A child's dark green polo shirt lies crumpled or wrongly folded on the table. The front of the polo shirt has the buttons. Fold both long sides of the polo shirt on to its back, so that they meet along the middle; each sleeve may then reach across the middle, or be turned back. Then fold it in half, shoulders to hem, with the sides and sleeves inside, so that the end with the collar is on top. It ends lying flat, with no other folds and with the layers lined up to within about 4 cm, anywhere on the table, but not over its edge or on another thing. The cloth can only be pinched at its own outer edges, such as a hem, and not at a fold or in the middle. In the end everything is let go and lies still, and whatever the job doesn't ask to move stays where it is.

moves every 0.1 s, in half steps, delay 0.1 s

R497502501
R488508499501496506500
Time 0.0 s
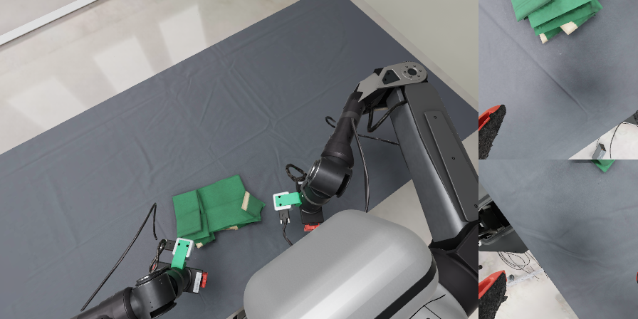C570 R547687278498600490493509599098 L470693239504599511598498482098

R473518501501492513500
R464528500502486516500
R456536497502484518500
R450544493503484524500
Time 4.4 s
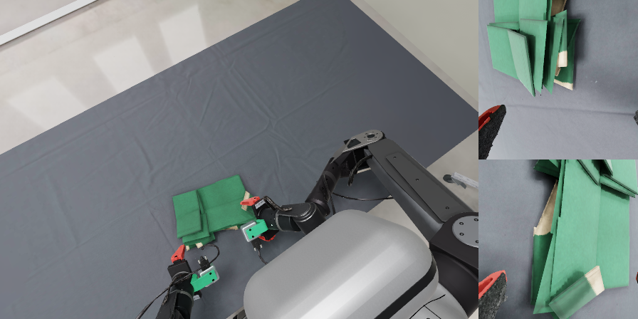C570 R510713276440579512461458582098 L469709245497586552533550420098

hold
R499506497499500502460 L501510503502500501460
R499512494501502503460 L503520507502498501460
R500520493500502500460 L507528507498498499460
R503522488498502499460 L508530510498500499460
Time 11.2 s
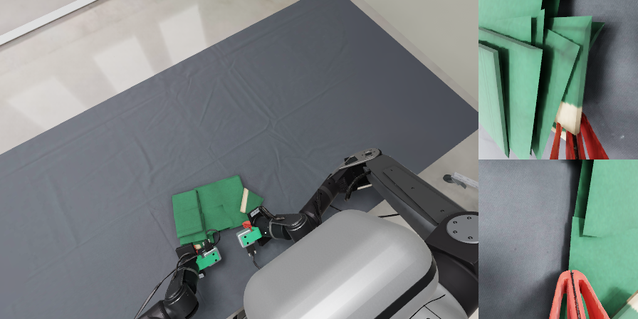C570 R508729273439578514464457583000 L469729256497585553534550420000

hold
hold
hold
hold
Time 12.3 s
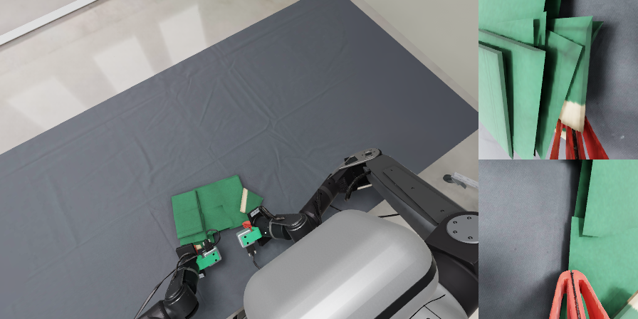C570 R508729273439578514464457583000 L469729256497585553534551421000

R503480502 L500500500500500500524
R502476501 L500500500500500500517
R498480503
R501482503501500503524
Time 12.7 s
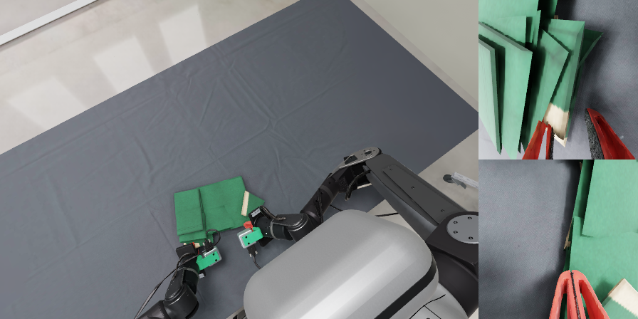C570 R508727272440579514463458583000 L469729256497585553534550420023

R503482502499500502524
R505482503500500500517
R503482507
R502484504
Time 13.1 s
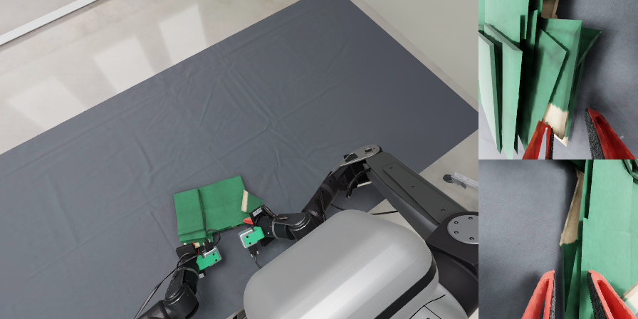C570 R509724272440579513463458583024 L469729256497585553534550420023

R502484504
R502486504
R502488504
R502488504
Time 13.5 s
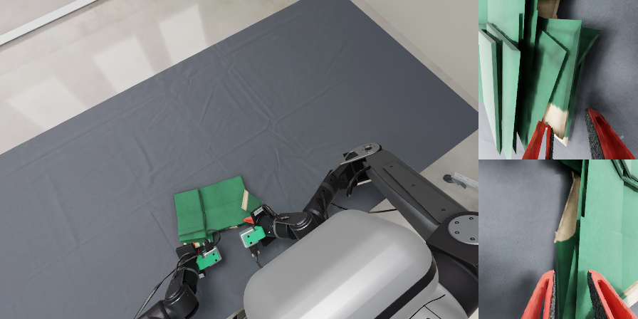C570 R510721272439578513464458583024 L469729256497585553534550420023

R502490504
R499490504
R501492503
R501490503
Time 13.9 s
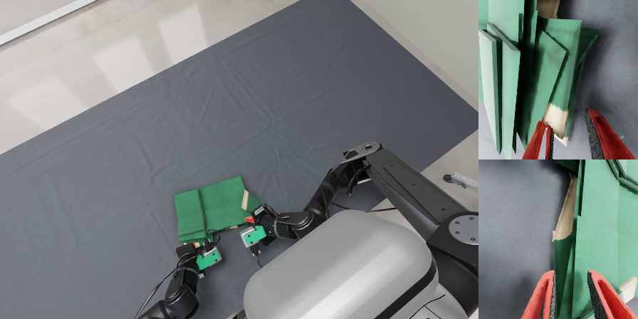C570 R510720273440579513464458583024 L469729256497585553534550420023

R501492503
R501492503
R502492504
R502492504
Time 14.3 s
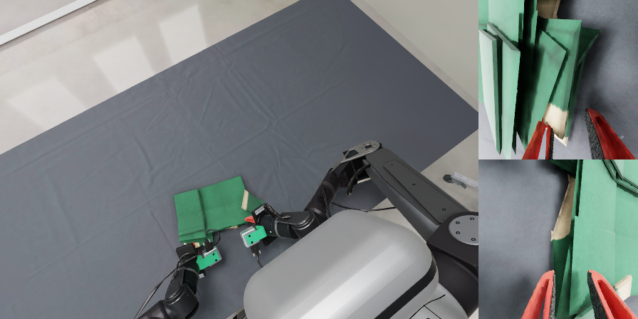C570 R510719273439579513464458583024 L469729256497585553534550420023

R502492504
R501492503
R501492503
R501492503
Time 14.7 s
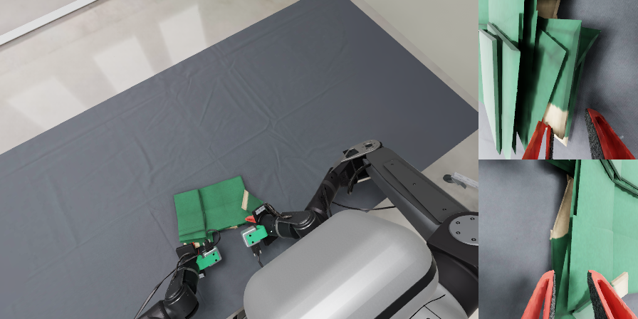C570 R511718273440579513464458583024 L469729256497585553534550420023

R501492503
R501494503
R501496503
hold
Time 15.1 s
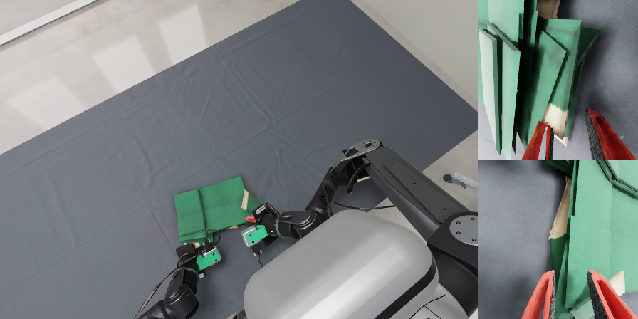C570 R511717273439578513464458583024 L469729256497585553534550420023

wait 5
L499502502506504502500
L495504504512510503500
L493508500513510506500
L490510493507506504500
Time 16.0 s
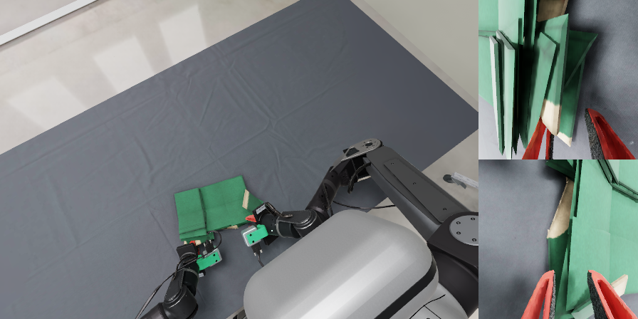C570 R511717273439578513464458583024 L469728258499581559528557423023

L493510496508506503500
L491510499511508505500
L489512498511510505500
L492510494507508504500
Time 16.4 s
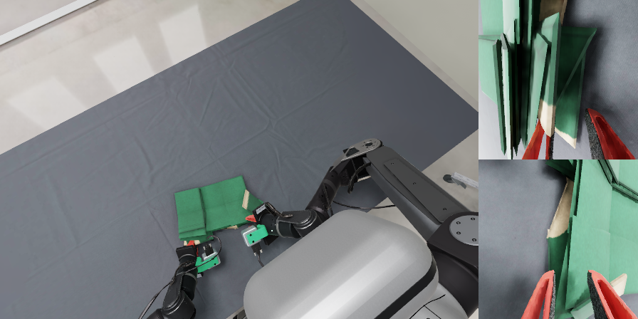C570 R511717273439578513464458583024 L468728259501576565523563426023

L491508492501502503477
L494506494499500502477
L496506495500500500489
L498506496
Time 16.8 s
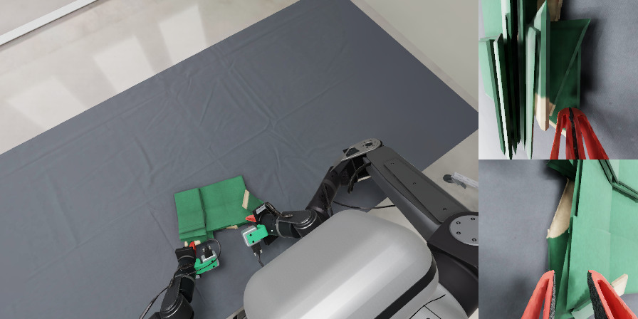C570 R511717273439578513464458583024 L468729258501575566520565427000

L496506495
hold
hold
hold
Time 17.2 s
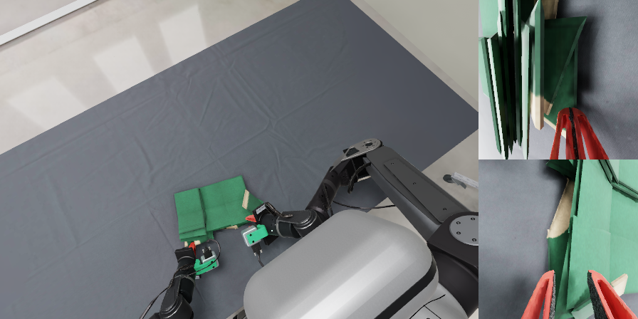C570 R511717273439578513464458583024 L467729258501575566520565426000

hold
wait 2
L495482482497502493514
L490462464495504487507
L476466467491508482507
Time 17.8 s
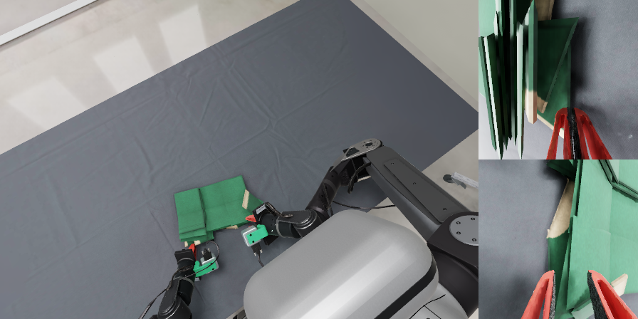C570 R511717273439578513464458583024 L468727254507576564522562425008

L469482482490508479500
L468490493494504484500
L472492495493506481508
L480494494491510477507
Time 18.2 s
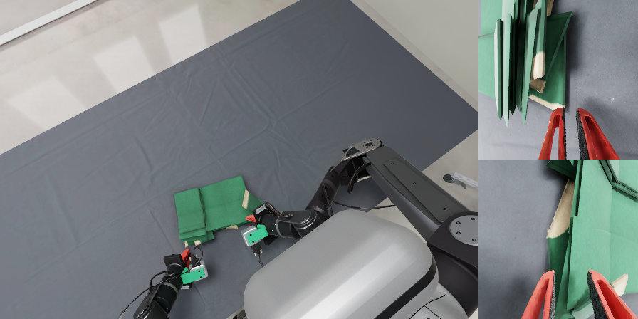C570 R511717273439578513464458583024 L465725251521578559525554420011

L474494499492504483500
L479496503489502481500
L485496504487506477500
L486494507490504483500
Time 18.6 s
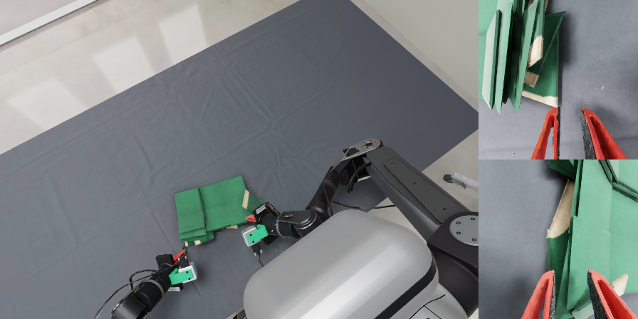C570 R511717273439578513464458583024 L462725249538578550528542414016

L488494511491500489500
L494494513491502489500
L495496514491504489500
L495496514492502490500
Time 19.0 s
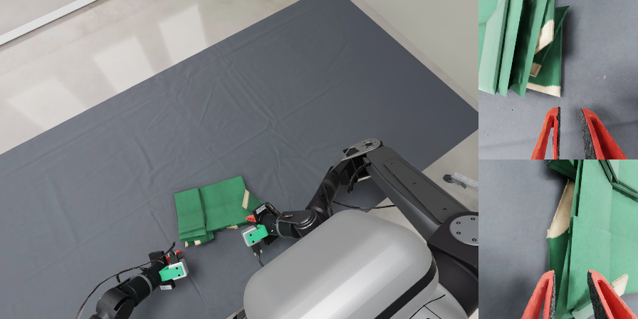C570 R511717273439578513464458583024 L459724250545578545531533411016

L498496513494502491500
L500496510496502492500
L500496510494502494500
L500496510494504494500
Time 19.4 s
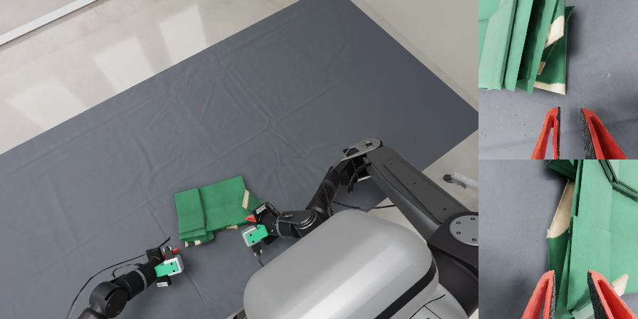C570 R511717273439578513464458583024 L458724251548577541532528410016

L501496513496504492500
L500496514496502492500
L501496513494502494500
L501496513494504494500
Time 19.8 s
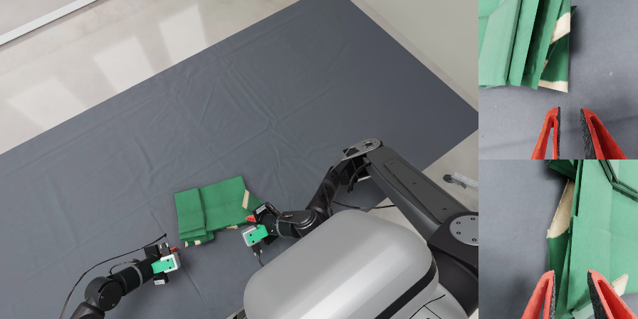C570 R511717273439578513464458583024 L457724252552577538532523408016

L501496513496504492500
L501496513496502492500
L502496511496502495500
L504496508
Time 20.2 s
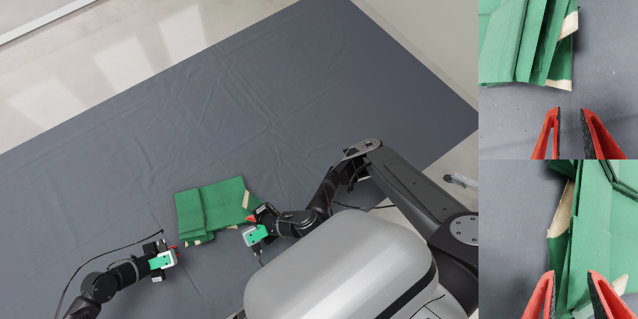C570 R511717273439578513464458583024 L456724253556576534532518407016

L507496507
L507496504
L507496504
L505496503
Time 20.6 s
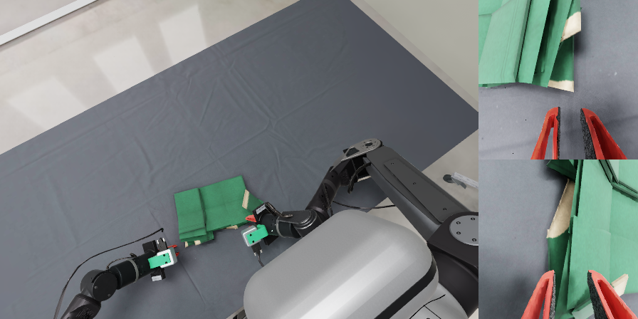C570 R511717273439578513464458583024 L456724254556576534532518407016

L503498502
hold
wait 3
L509504504500500500507
L517506507500500500507
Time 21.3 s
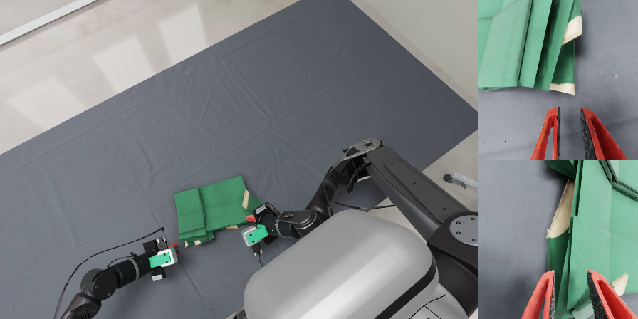C570 R511717273439578513464458583024 L457724254557575533532517407018

L520508509
L522508507
L518510505
L517508504
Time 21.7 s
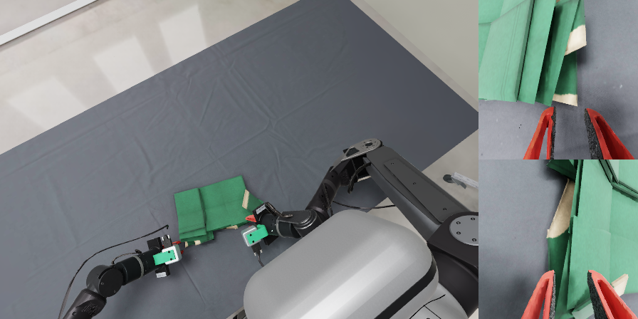C570 R511717273439578513464458583024 L459725256556576533531518407022

L515506503
L513506502
L512508503
L512508503
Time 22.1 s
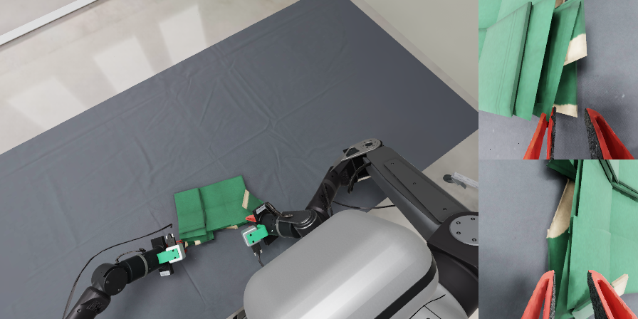C570 R511717273439578513464458583024 L462726256556576533531517407022

L512508503
L512506501
L510506500
L509506501
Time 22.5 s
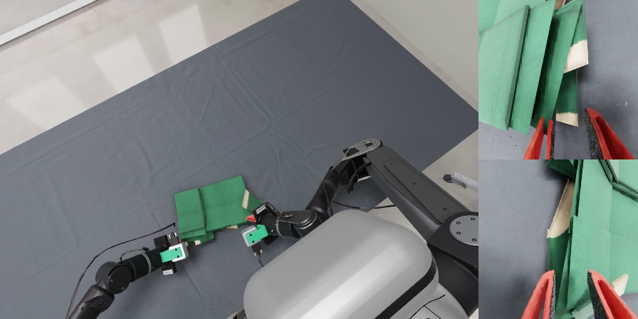C570 R511717273439578513464458583024 L463727257556576533531518407022

L509506501
L509506501
L511506502
L511506502
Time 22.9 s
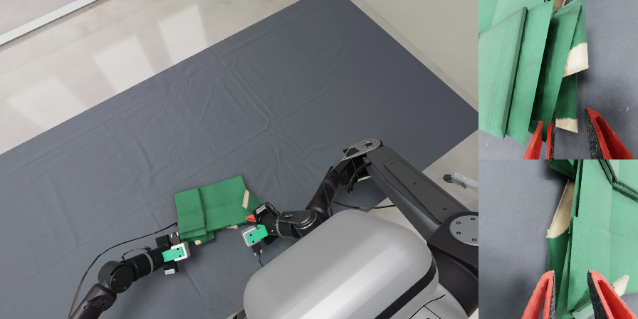C570 R511717273439578513464458583024 L464728257556576533531517407022

L512506501
L512506501
L512506501
L509506501
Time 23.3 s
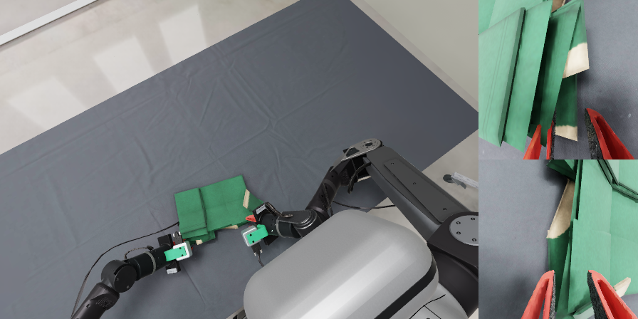C570 R511717273439578513464458583024 L465728258556576533531517407022

L507504500
L504502501
hold
hold
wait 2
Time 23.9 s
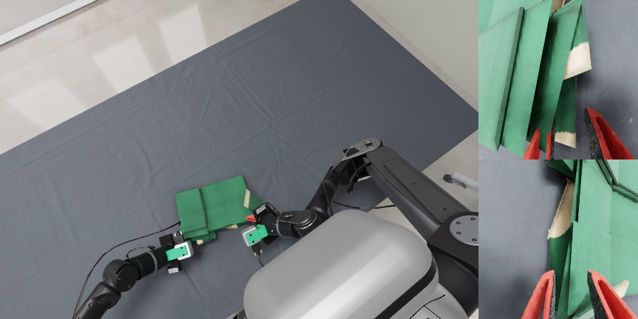C570 R511717273439578513464458583024 L466729258556576533531517407022

hold
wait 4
L500500500500500500478
L500500500500500500478
L500500500500500500488
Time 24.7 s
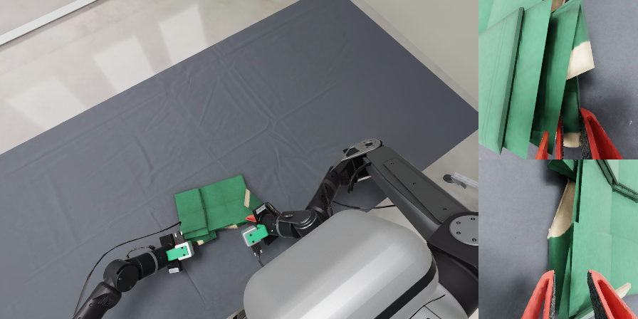C570 R511717273439578513464458583024 L467729258556576533531518407012

L498500499500500500488
L498500499500500500488
hold
hold
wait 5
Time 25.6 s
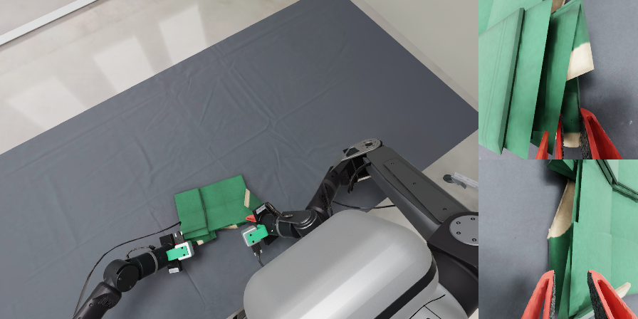C570 R511717273439578513464458583024 L467729258556576533531518407012

hold
hold
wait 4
R495496497494498498508 L501490498
R493492493489498495508 L503480495
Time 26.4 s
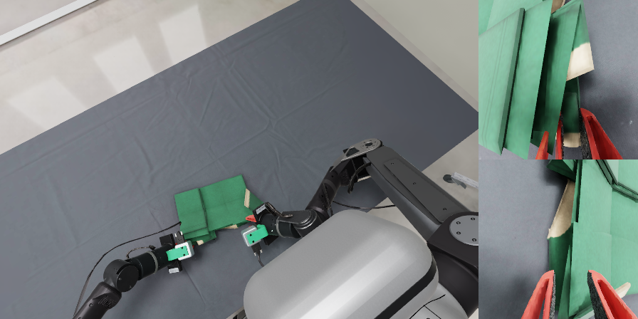C570 R511717272440579512463460584027 L467729258557575533531518407012

R489486498491498496505 L503474495
R487486498492498497500 L495474497
R488488497489498498500 L493478496
R488490497491498499500 L495480497
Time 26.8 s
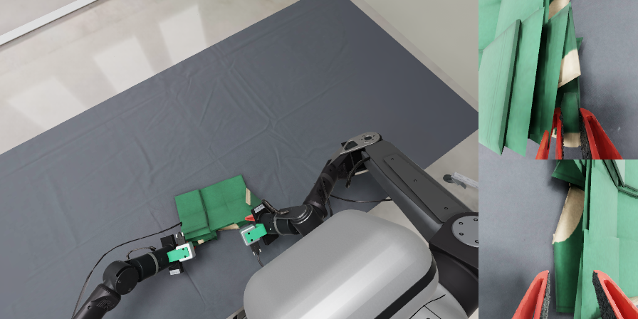C570 R511716271443582506461467586032 L468725257558575533531517407012

R490492500496498499500 L496484499
R492494502497500498500 L494486501
R494494498495500497500 L494484501
R492494497 L494484501
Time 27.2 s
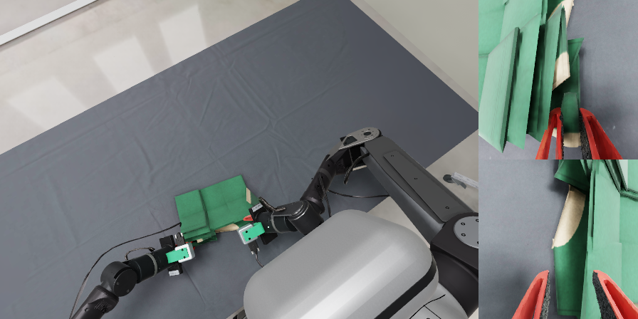C570 R510715271445583502460471587032 L468722257557575533531517407012

R491494499497498501500 L494484501
R494496498496498499500 L494486501
R496498499 L494488501
R494498501497500501500 L494488501
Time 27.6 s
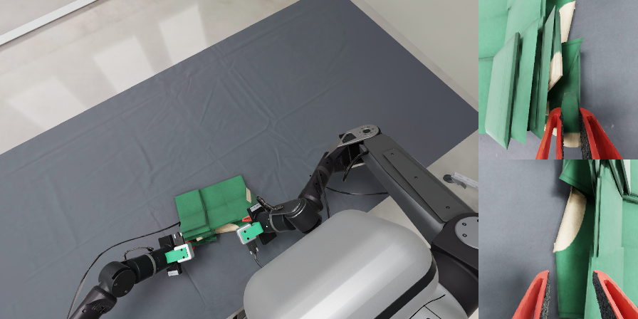C570 R509714270445584499458473587032 L468720257557575533531518407012

R496498499496500499500 L496488499
L497490501
R497498501 L497490501
R497498498497500498500 L497490501
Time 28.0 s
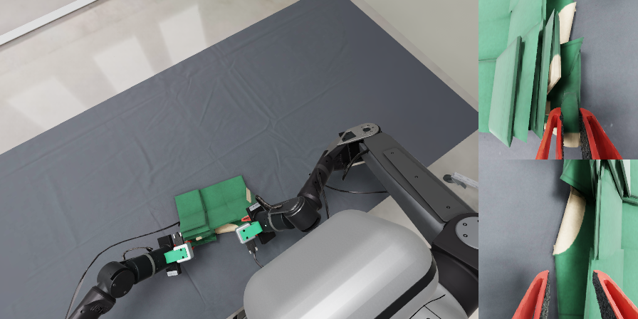C570 R508713270445584498458475587032 L468718257557575533531518407012

R498498496 L494490501
R496496499 L494492501
R498498496 L496492499
R498500496497500498500 L497492501
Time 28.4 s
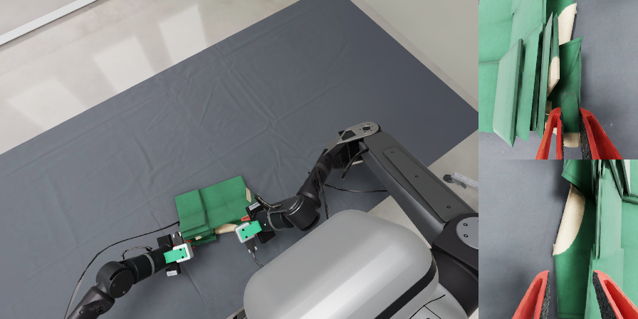C570 R508713270446584497458476588032 L468717257557575533531518407012

R498500496 L497490501
R497496498 L497490501
R498498496496498499500 L496490499
R499498497 L496492499
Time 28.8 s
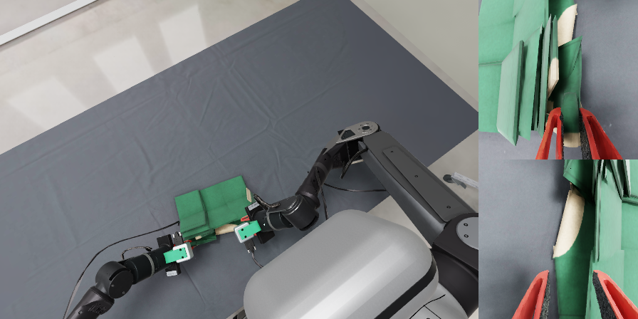C570 R508713269447584495457478588032 L468716257557575533531518407012

L496492499
L497494501
L497496501
L497496501
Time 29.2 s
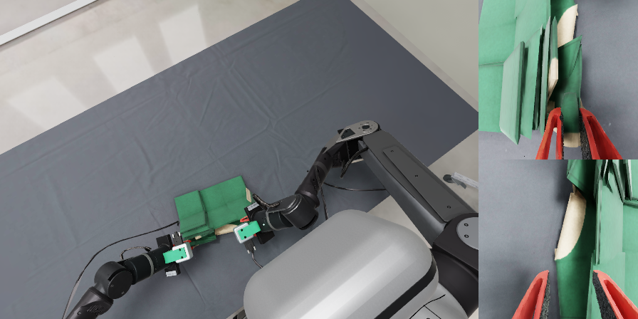C570 R508713270447584495457479588032 L468716257557575533531518407012

L497496501
hold
hold
hold
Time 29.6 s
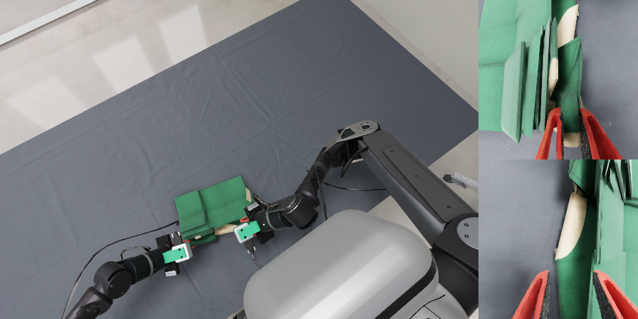C570 R508713269447584494457479588032 L468715257557575534531518407012

hold
R503512499502498504493
R504522501504494508493
R513534499506494509500
R516534498504496508500
R517532497501498506500
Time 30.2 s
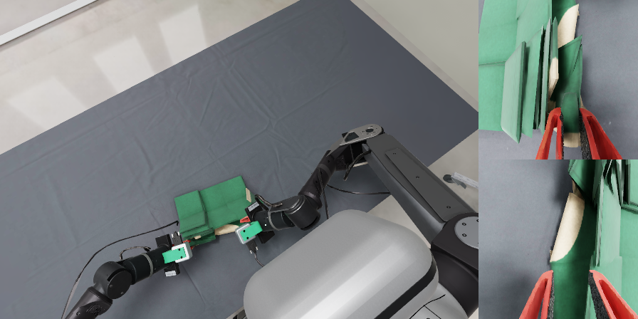C570 R508716270441581495455472585026 L468715257557575534531518407012

R513530499504496505500
R512528501506496506500
R511526498504496505500
R511526498502496504500
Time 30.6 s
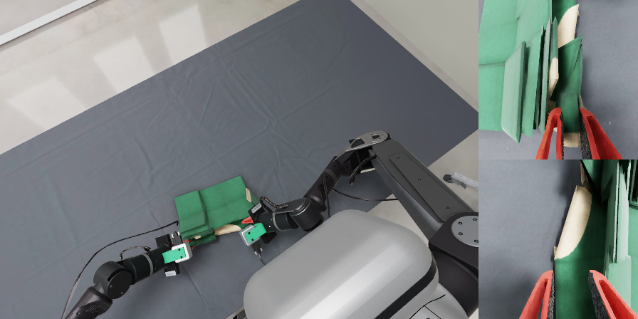C570 R509720270438578496454467582026 L468715257557575534531518407012

R508518498
R506514502
R501514503
R499514504
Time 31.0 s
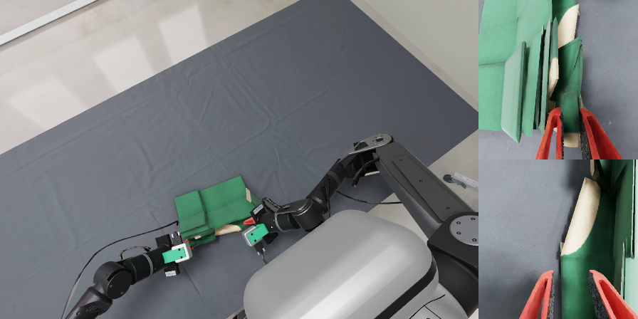C570 R510723270437577495453466581026 L468715257557575533531518407012

R501514503
R499512502
R499512502
R500510500
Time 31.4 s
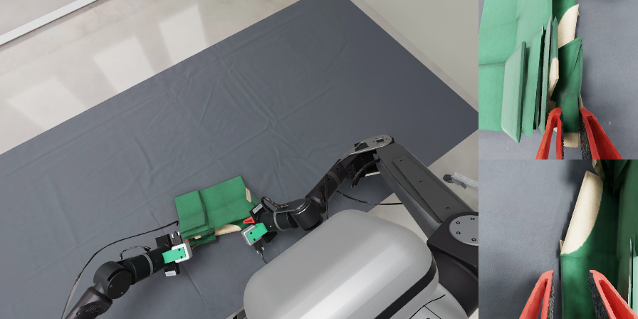C570 R509725271437577495453466582026 L468715257557575533531518407012

R500508500
R500508500
R499508502
R500508500
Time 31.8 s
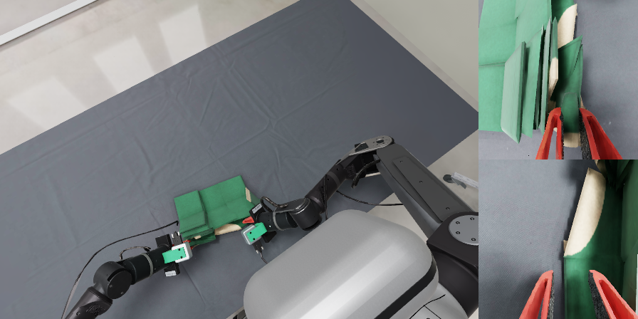C570 R509727271437577495453466582026 L468715257557575533531518407012

R500506500
R500506500
R499506502
R500506500
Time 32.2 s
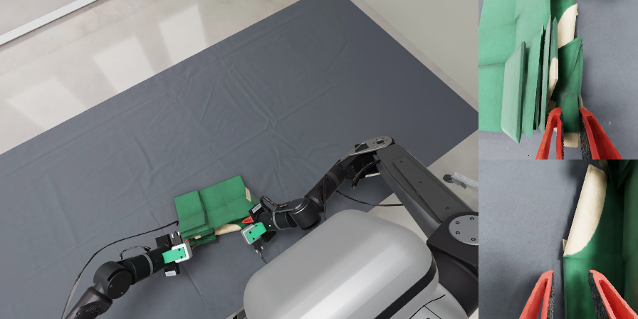C570 R509728272437577495453466582026 L468715257557575533531518407012

R500506500
R500508500
R500508500
R500506500
